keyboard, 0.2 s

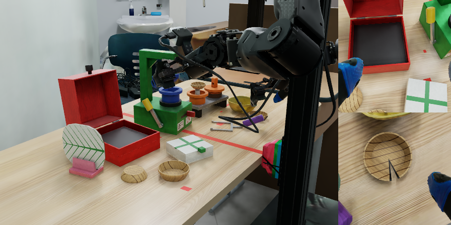R 309 403 1193, -25 82 52, 90 0 44, 83. L -4 251 917, -58 51 64, 74 0 67, 83. Camera 470, 0 34 94, 100 1 0

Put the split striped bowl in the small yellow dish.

R> a2 f6 w3
